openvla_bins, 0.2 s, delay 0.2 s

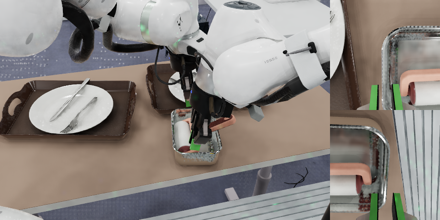R 72 78 785, -15 79 60, 3 61 -79, 18. L 70 -29 929, 14 78 61, 3 61 -79, 17. Camera 632, 0 -79 -61

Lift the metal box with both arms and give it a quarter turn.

136 115 122 128 128 128 116 120 118 118 129 127 127 116
